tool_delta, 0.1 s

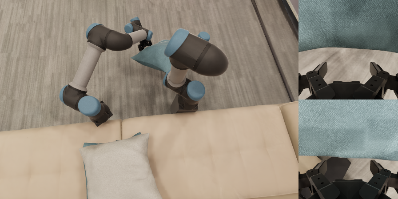R 285 1085 612, -19 97 -17, 69 25 67, 85. L -12 1250 852, 38 66 -64, -69 -26 -68, 85. Camera 1534, 0 95 30, 100 0 0

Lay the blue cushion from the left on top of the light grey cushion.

R507476493498500502501 L508511488500501504501
